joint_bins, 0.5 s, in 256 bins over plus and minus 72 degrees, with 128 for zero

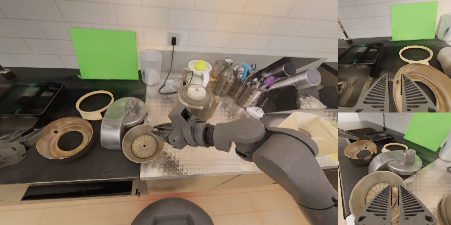R joints -42 -19 -31 -122 4 -64 27, 508 96 114, 47 63 -62, 80 -60 0, 17. L joints 82 37 -32 -110 -37 35 -9, 520 547 119, 85 9 -52, 6 -99 -9, 32. Camera 230 94 563, 64 -11 -76, -8 -99 7

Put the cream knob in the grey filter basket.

129 142 120 136 123 126 116 25 128 128 128 128 128 128 128 71
